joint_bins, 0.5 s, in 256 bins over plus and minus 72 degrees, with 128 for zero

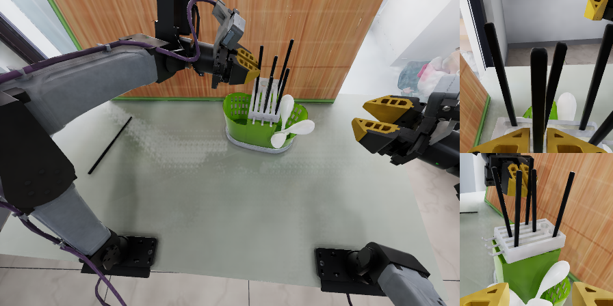R joints -15 49 36 -4 -66 -22, 266 -226 278, 62 78 -12, 79 -60 12, 34. L joints -24 114 94 -8 69 28, 392 -30 262, -8 -98 -17, -100 9 -1, 6. Camera 58 -1 551, 41 5 -91, 6 -100 -3

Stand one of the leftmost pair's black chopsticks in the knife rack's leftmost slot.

128 128 128 128 128 128 94 128 129 125 130 128 127 0
